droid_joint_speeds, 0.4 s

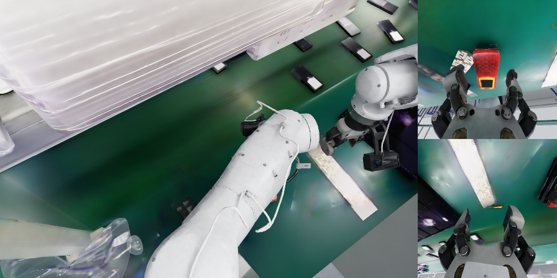R joints 53 -56 -86 -109 -101 -26 -33, 317 -316 122, -17 7 -98, 36 93 0, 78. L joints 6 -102 12 -57 -12 46 -66, 377 -110 73, -1 -1 -100, -37 -93 1, 84. Camera 294 127 753, 34 -22 -92, -53 -85 0

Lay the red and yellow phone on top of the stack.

[0.00, 0.00, 0.00, 0.00, 0.00, 0.00, 0.00, 0.35, -0.29, 0.31, -0.10, -0.49, -0.04, 0.15, -0.12, 0.29]
